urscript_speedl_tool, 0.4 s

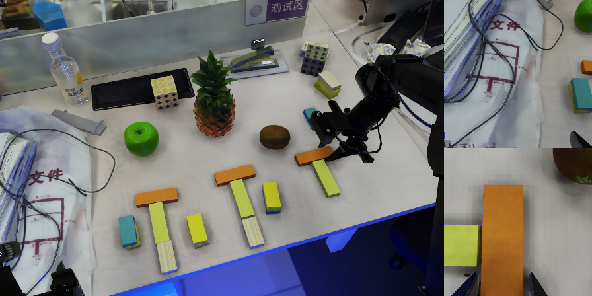R 245 707 490, -47 87 -15, -28 1 96, 37. L -286 556 161, -22 57 79, 96 0 27, 87. Camera 720, 0 82 58, 100 0 0

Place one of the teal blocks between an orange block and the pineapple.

speedl(in_tool([0.012, 0.023, -0.108, -0.38, 0.02, 0.69]), a=5) # right
rq_move(120) # right
speedl(in_tool([0.000, 0.000, 0.000, 0.00, 0.00, 0.00]), a=5) # left
rq_move(1) # left
